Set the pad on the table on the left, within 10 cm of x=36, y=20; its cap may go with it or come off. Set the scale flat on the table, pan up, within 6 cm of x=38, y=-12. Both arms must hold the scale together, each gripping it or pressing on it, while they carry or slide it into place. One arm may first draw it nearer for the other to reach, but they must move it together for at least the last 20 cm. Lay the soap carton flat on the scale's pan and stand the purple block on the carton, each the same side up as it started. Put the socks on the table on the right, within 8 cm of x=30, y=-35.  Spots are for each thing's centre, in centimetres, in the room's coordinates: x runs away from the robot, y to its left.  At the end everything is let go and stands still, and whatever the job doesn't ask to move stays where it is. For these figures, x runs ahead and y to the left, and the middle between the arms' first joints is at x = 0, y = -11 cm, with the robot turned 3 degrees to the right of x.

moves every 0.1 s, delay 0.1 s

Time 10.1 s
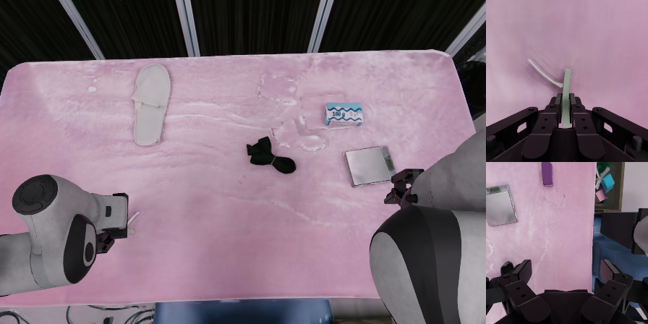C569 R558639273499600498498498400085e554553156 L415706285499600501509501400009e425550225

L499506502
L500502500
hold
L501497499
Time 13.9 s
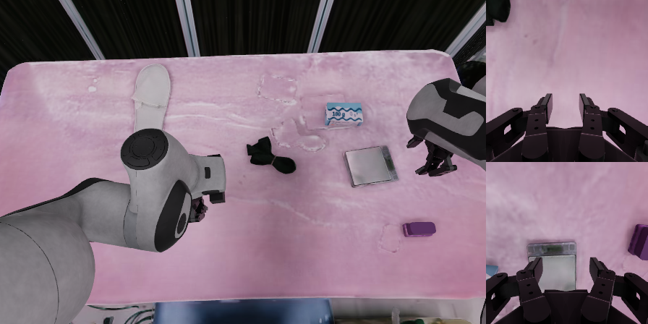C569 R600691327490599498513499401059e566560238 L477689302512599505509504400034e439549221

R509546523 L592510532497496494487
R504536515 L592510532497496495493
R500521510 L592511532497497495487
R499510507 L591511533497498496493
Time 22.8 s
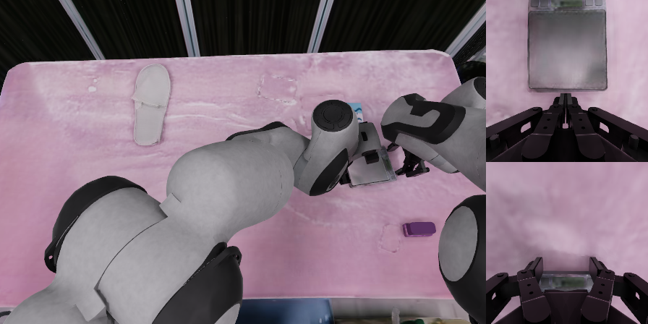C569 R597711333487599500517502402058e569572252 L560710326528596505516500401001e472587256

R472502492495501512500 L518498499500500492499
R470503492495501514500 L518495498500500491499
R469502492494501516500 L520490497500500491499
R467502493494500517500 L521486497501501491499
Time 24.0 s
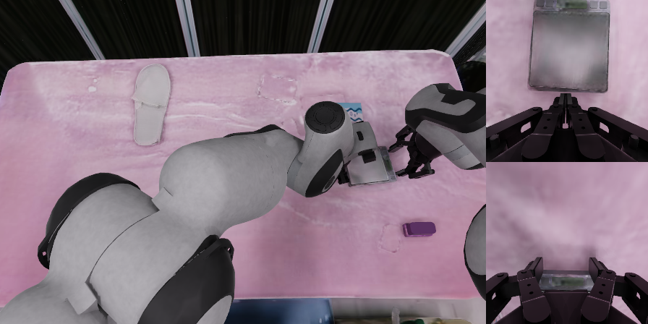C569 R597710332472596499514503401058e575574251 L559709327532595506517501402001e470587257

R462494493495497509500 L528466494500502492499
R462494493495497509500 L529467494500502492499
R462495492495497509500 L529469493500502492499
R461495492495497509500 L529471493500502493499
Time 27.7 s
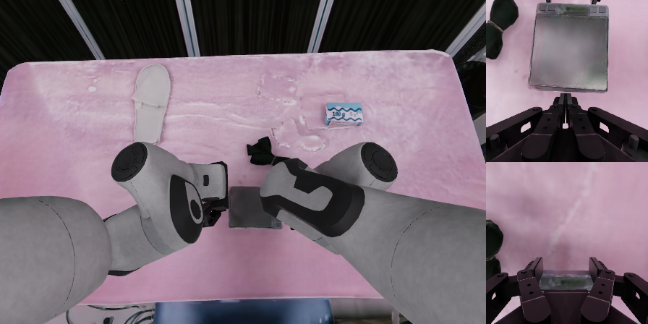C569 R518698296467594503500503400058e549551224 L480696296535594502505501400001e435550227

R448518485497500504500 L513517482499505495499
R456519491497498504500 L521518486499504495499
R462520495497497504500 L527520489498504495499
R464516499497497505500 L529517491498503494499
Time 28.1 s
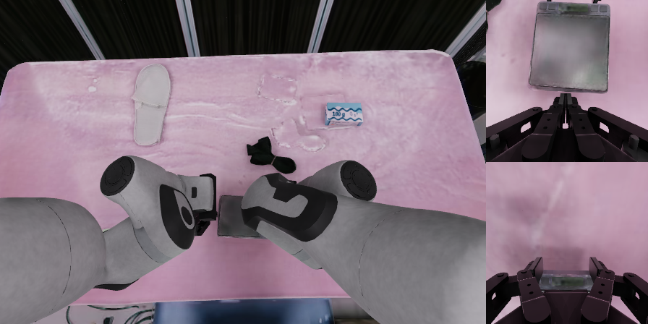C569 R514704292468595503497502400058e547553227 L476701293534594502503501400001e433552230

R464512501497497505500 L530514494498503494499
R464508503498497505500 L530510496498503494499
R464505504498497505500 L530507497498503494499
R464503504498497505500 L529505496498503494499
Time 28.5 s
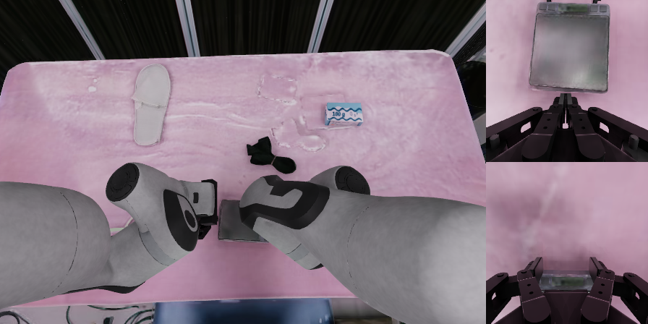C569 R514709291469595502498501400058e546555232 L476706292534594502503501400001e431554236

R463501504498497506500 L529504496499503494499
R463501503499497506500 L529503496499503494499
R463500503499497506500 L529503496498503494499
R463500503499497506500 L529502496498503494499
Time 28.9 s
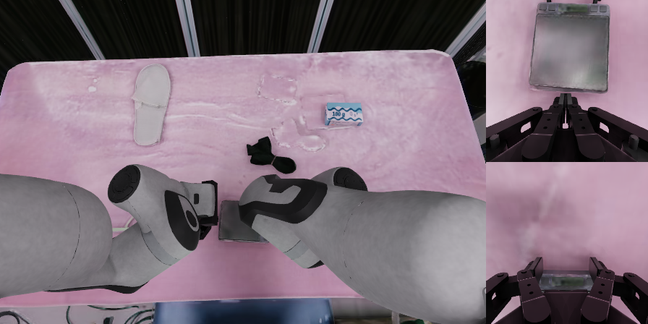C569 R514710291469595502498501400058e546556233 L476708292534594502503501400001e430556238

R463499503498497506500 L529502496498503494499
R463499504498497506500 L529500496498503494499
R463499504498497506500 L529499496498503494499
R463499504498497506500 L529499496498503494499
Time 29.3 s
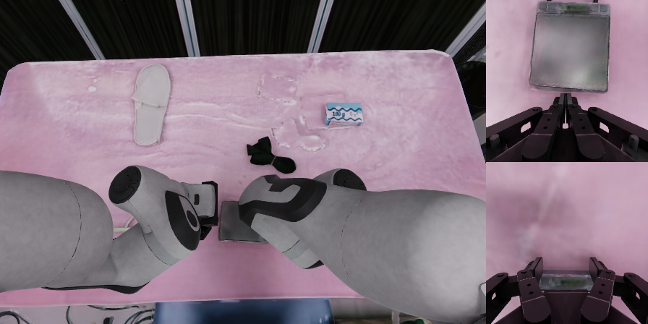C569 R514711291469595502497502400058e546557234 L476709292534594502503501400001e430556240

R463499504498497506500 L529498496498503494499
R463499504498497506500 L529498496498503494499
R463499504498497506500 L529498496498503494499
R463499504498497506500 L529498496498503494499
R463499504498497506500 L529498496498503494499
R470498503498497502500 L521499495498503496499
R478497503498497499500 L513501495498503498499
R485496502498497495500 L505500495498503500499
R492495502498497492500 L498499495499503502499
R499492501499498491500 L491493496499503503499
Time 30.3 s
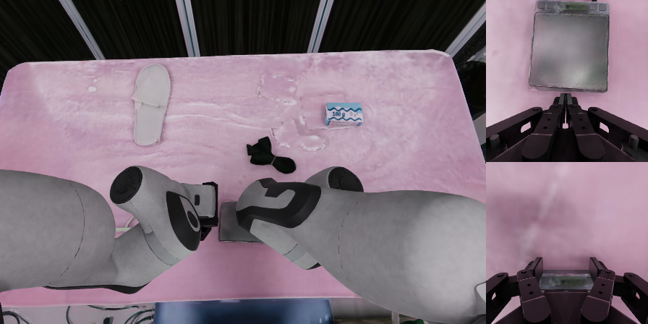C569 R513711291473596501499501400058e545557233 L476710292533594502502501400001e431556240

R507491500499499490500 L485488495498502505499
R514488499499500489500 L482474495498501504499
R519485498499500488500 L482460494498501503499
R518470502499501491500 L469447495499501506499
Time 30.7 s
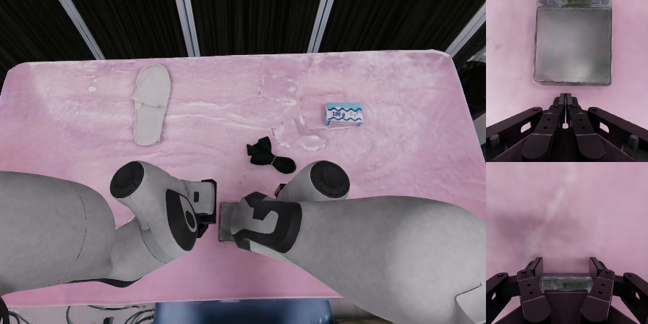C569 R517710293484599500501500400058e542556231 L473707294531595501502500400001e433554235

R514456506499501495500 L454439496499501510499
R522451527499502497500 L436441496499501514499
R533451546499502497500 L425445495499501515499
R543461564499503497500 L421453494499500515499
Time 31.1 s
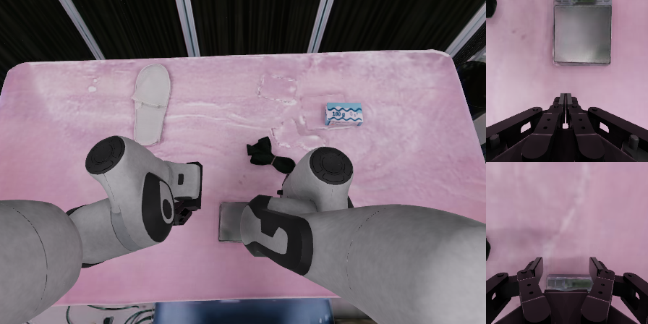C569 R522700299488599501501501400058e544553226 L460691299521598501500501400001e435548220

R550473575498503496500 L421460494498500515499
R553485580497503495508 L429468493498500513499
R553494582496502494508 L438472493497499512499
R552500584496501493514 L449476493497500510499
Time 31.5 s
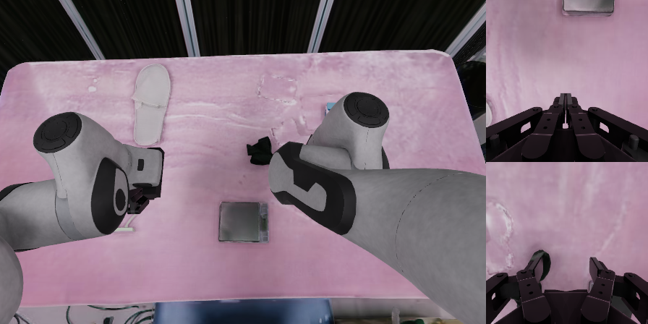C569 R537690321490599503496503400066e548554230 L438681302507600503500503400001e435546210

R552503585496500493507 L456477494497500509499
R552502585496500493513 L470484492497500506499
R553500585496500493507 L482489489497500504499
R551499580497501494512 L491494486497500502499
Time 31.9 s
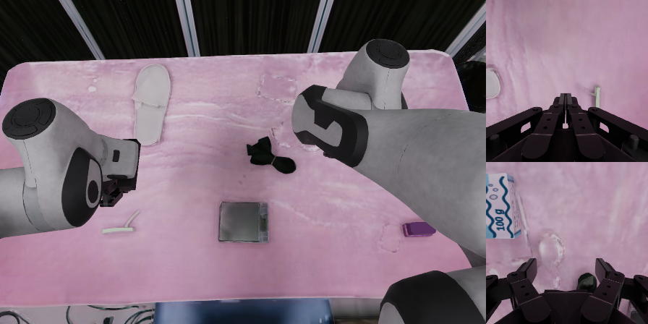C569 R550689345494600502494502400079e549563243 L428676304501600503500503400001e435545207

R549499576497501494506 L495496485496500502499
R543503564497500494505 L496496484496500502499
R537507554497500494500 L496496485496500501499
R526507535497499495500 L496495488
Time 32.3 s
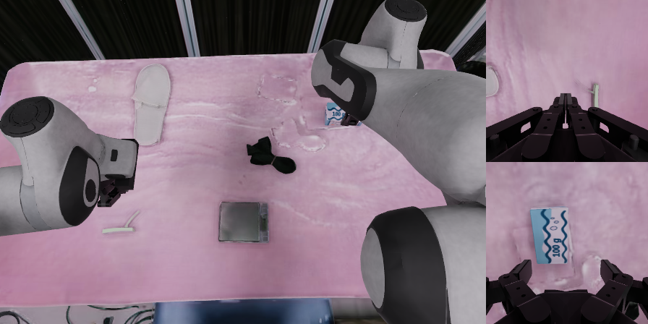C569 R562689364496600503492502400085e551574255 L427676302501600501500500400001e435545206

R517505520497499496500 L496496491
R511501509497499496500 L497498494
R509496503497499496500 L499500495
R509494500497499497500 L501502497
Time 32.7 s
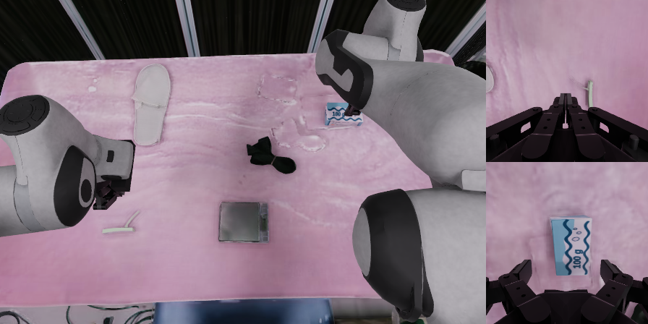C569 R564692369497600502493502400085e552581260 L426675301500600499501499400001e436545205

R509493499497500497500 L501502499
R508495500498500497500 L502502500
R506498500 L501501502
R504500500 L501500502
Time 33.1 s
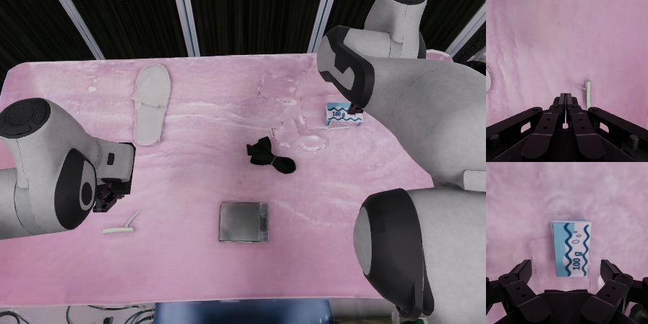C569 R566690369499600500495500400085e553581260 L426675300500600499501499400001e436545204

L500500502
R500502500 L500500502
L501500502
L501500502
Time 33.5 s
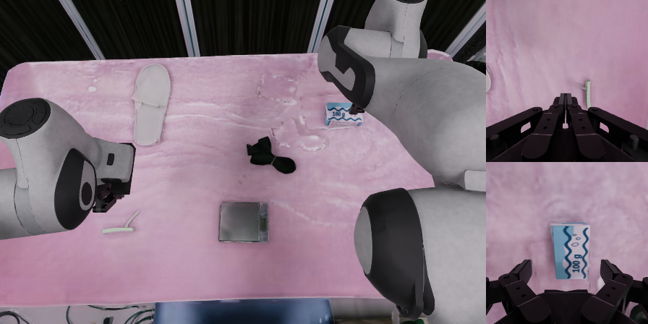C569 R566690369500600500494500400085e553581260 L426675300500600499500499400001e436545204

L501500502
L501500502
L501500502
L501500502
L501500502
L501501501
L501501501
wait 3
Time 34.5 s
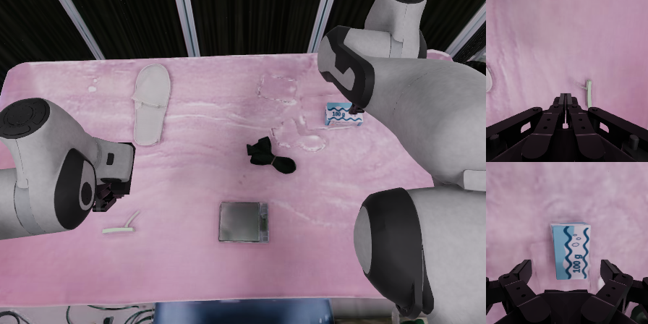C569 R566690369500600500493500400085e553581260 L426675300500600499500499400001e436545204

hold
R499507499
R499515499
R499522498
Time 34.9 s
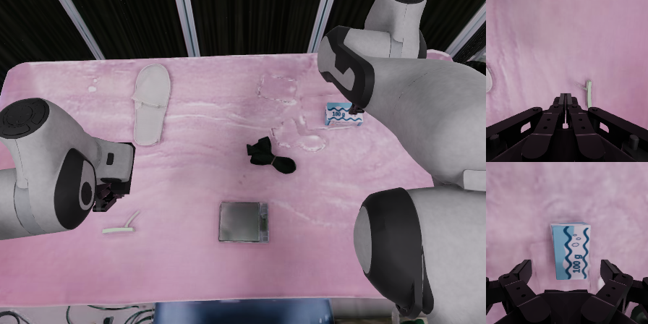C569 R566691369500600499493499400085e553582260 L426675300500600499500499400001e436545204

R498526499500499500500
R498528499
R498527500
R499526500502498501500
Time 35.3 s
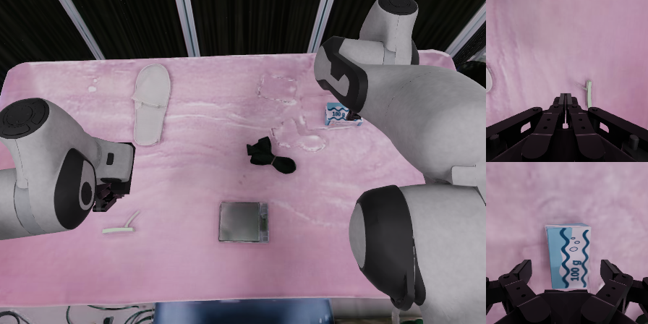C569 R566699368501600498494498400085e552585262 L426675300500600499500499400001e436545204

R499525500
R499523500
R499522499
R500515499
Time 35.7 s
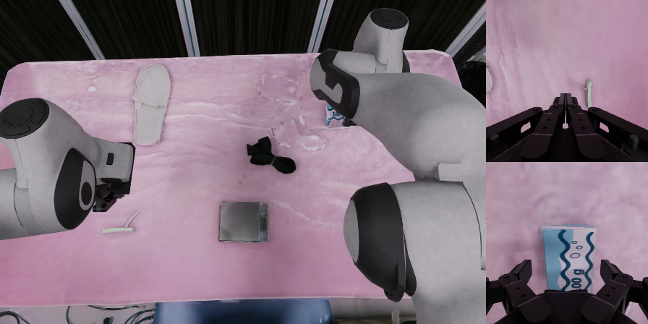C569 R566706368502600498494499400085e552588264 L426675300500600499500499400001e436545204

R500509500
R500503500
hold
R500498501501499502460
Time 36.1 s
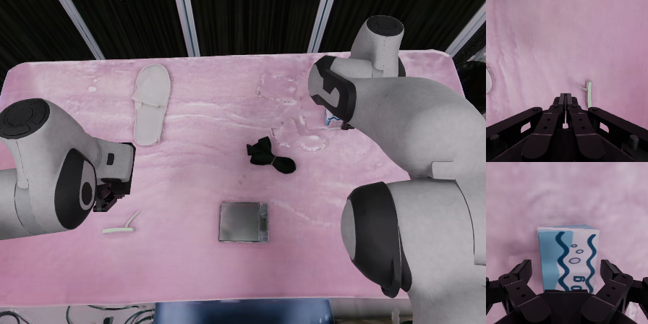C569 R566709368502600498494498400085e552589265 L426675300500600499500499400001e436545204

R500498501501499502460
R500498500501499502460
R500497500501499502460
R499498499501499502460
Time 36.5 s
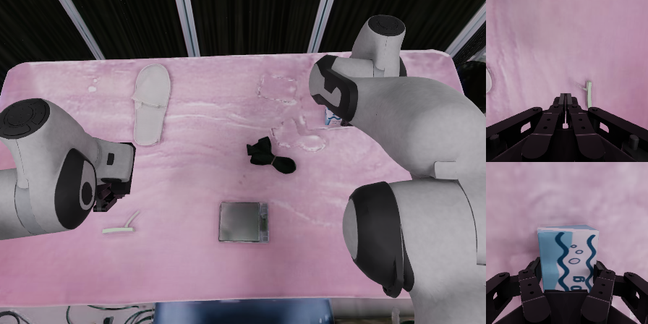C569 R566709368501600499495499400056e553589265 L426675300500600499500499400001e436545204

R498499498500500501460
R498499498500500501460
R498499498
R498499498
R498499498
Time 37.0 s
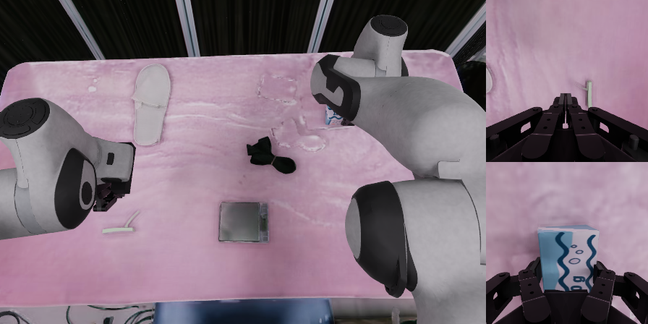C569 R566709368500600500496500400056e553589265 L426675300500600499500499400001e436545204

R498499498
R499499498
hold
hold
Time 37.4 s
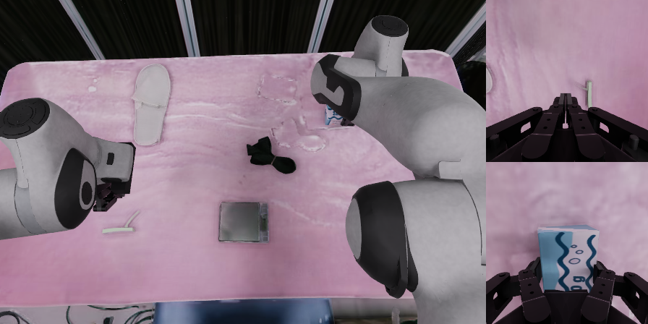C569 R566708368500600500496500400056e553589265 L426675300500600499500499400001e436545204

hold
hold
R497483498
R494467495
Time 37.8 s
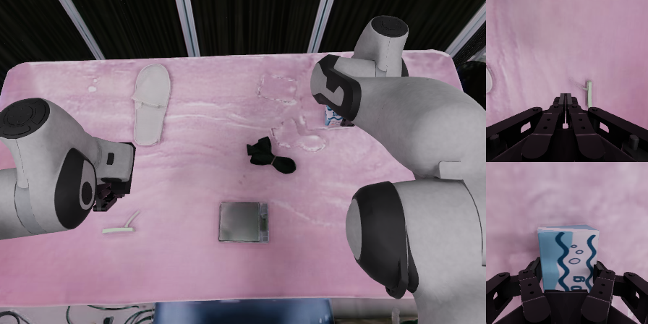C569 R565708368499600500496499400055e553587263 L426675300500600499500499400001e436545204

R478458477
R464454459
R450464440
R443474429498500498490
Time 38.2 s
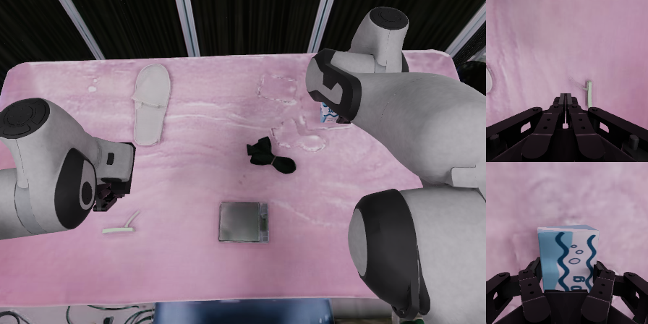C569 R556697362498600500497500400055e550578257 L426675300500600499500499400001e436545204

R442485425
R445492425500500497490
R448495428500500496490
R449495431501500496490
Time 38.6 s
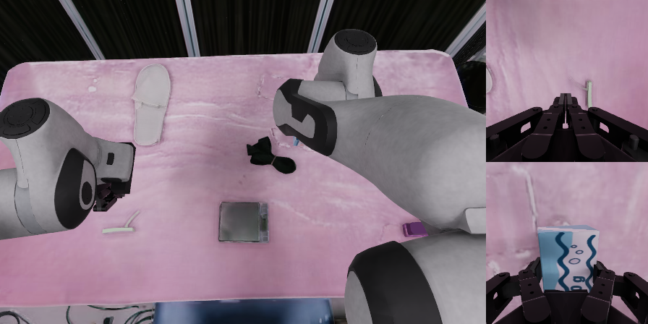C569 R535694340497600499499498400055e544565244 L426675300500600499500499400001e436545204

R448493433501500497490
R447492435502500497490
R446491437502500497490
R446491438502500497490
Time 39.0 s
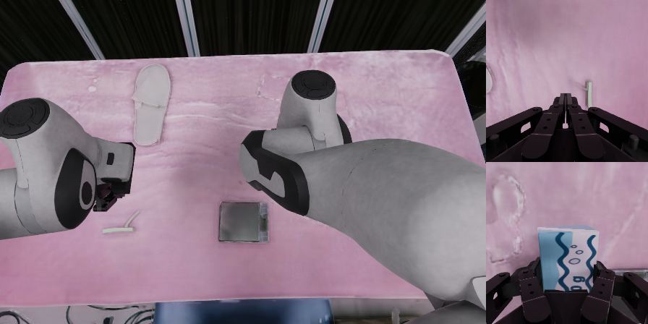C569 R517694318498600498500498400055e540557232 L426675300500600499500499400001e436545204

R448493442502500498490
R450495445
R457501454502500498490
R463506462502500498490
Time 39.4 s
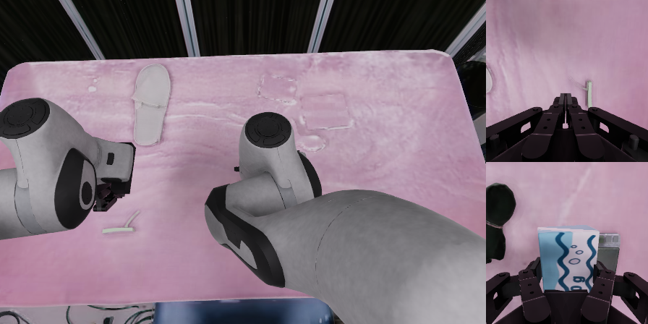C569 R500693298498600498501498400055e538553223 L426675300500600499500499400001e436545204

R476513477502501498490
R486519490503501498490
R495520501503501498490
R499520508502501498490
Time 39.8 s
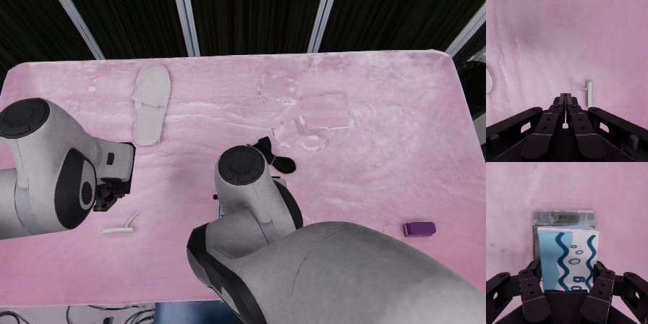C569 R494697289498600498502498400055e536552221 L426675300500600499500499400001e436545204

R499519511501502497490
R498517512501501498490
R497515513
R496513513
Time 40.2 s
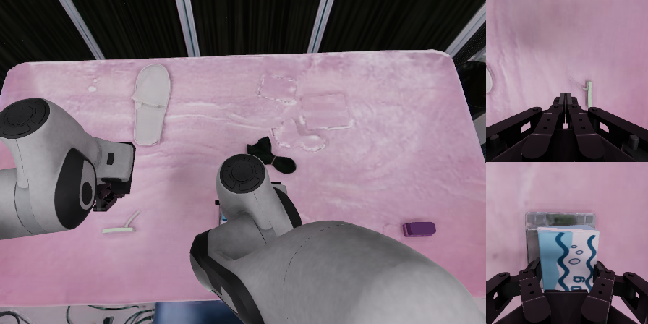C569 R494701289498600498501498400055e535553223 L426675300500600499500499400001e436545204

R496512513
R496511513
R495509513
R495507513
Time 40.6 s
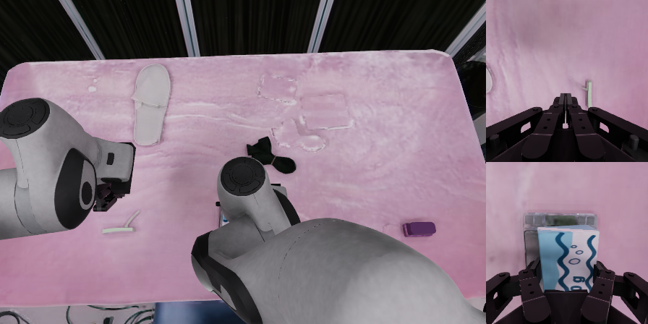C569 R495703289499600498501498400055e534554224 L426675300500600499500499400001e436545204

R495506514
R495505514
R495505514
R496505512
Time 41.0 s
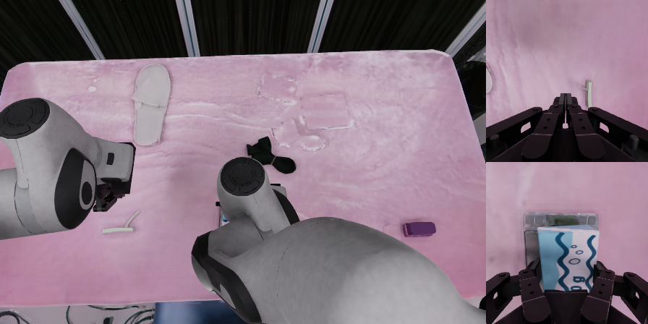C569 R494703290499600499501499400055e533555225 L426675300500600499500499400001e436545204

R497504509
R499503505
R500501502
hold
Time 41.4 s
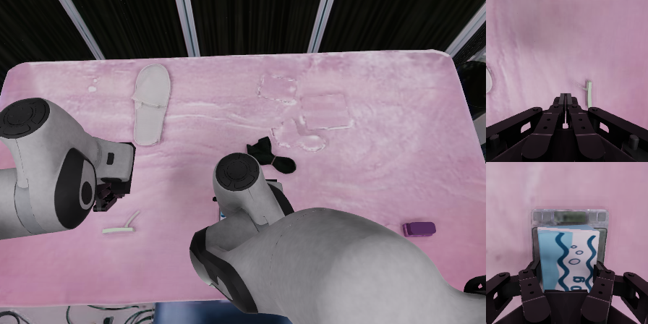C569 R493705292499600500501500400055e532556227 L426675300500600499500499400001e436545204

R501499498
R501499498
R501499498
R501499498
R501499498
R501499498
R501499498
R501499498
R501499498
R501499498
R501499498
R501499498
R501499498
R501499498
R501499498
R501498498500501499530
R501497498500501499530
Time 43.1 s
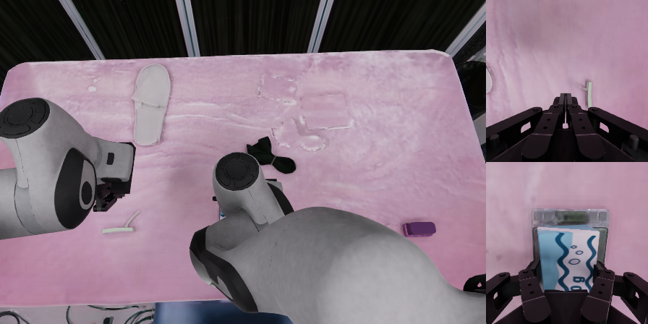C569 R493705292500600500501500400055e533556227 L426675300500600499500499400001e436545204

R503481498500500500530
R505464499500500500522
R527451499500500500511
R549445498
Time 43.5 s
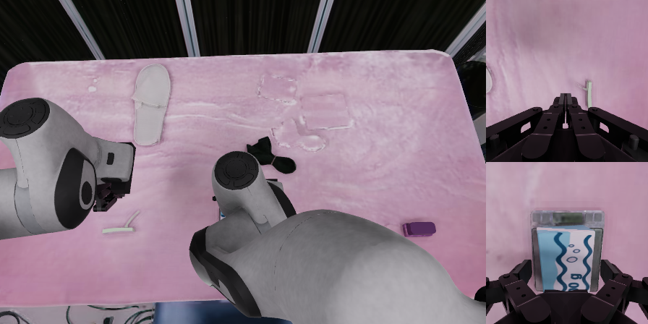C569 R494699292500600499500499400085e536553223 L426675300500600499500499400001e436545204

R573455496
R586469493
R592483491
R591493490
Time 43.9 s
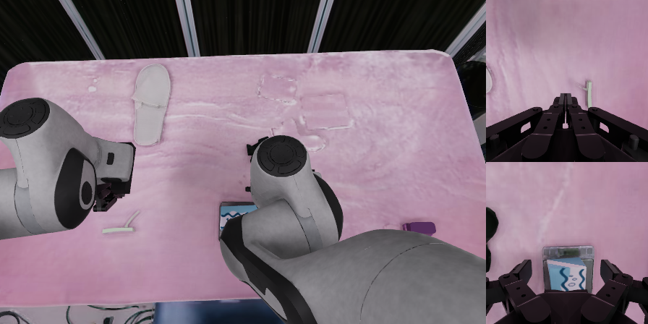C569 R518688292501600499498499400085e547548213 L426675300500600499500499400001e436545204

R588497492501497501494
R585498494501497501494
R584497497502497501490
R584497498503498502500
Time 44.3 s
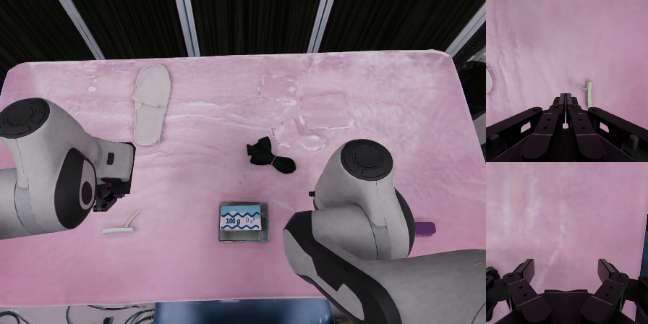C569 R546688288501600497498497400078e555546207 L426675300500600499500499400001e436545204

R585497499503498502492
R586497499503498501500
R586497500503497501492
R586497501503497500500
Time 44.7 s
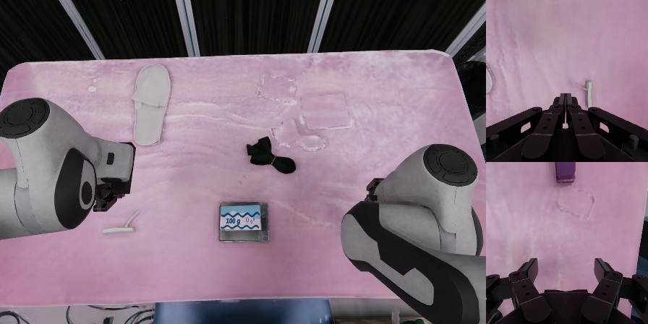C569 R573689286500600497497497400070e561546204 L426675300500600499500499400001e436545204

R581498503503497500494
R577500506502498499500
R565506508
R556512510
